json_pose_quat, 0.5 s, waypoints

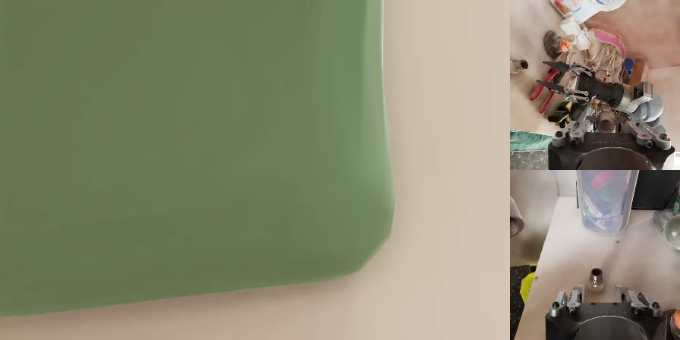R 431 124 52, 5 81 -58, 100 -7 0, 46. L 330 138 216, 45 -78 -44, 8 -46 89, 26. Camera 428 245 1142, -1 -24 -97, -100 4 0
{"right": {"position": [0.431, 0.124, 0.052], "rotation": [0.315, -0.650, -0.606, -0.334], "gripper": 0.046}, "left": {"position": [0.330, 0.138, 0.216], "rotation": [0.498, 0.835, 0.153, 0.176], "gripper": 0.026}}

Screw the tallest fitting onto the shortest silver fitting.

{"right": {"position": [0.429, 0.164, 0.017], "rotation": [0.316, -0.646, -0.607, -0.338]}, "left": {"position": [0.330, 0.137, 0.217], "rotation": [0.500, 0.834, 0.153, 0.176], "gripper": 0.000}}
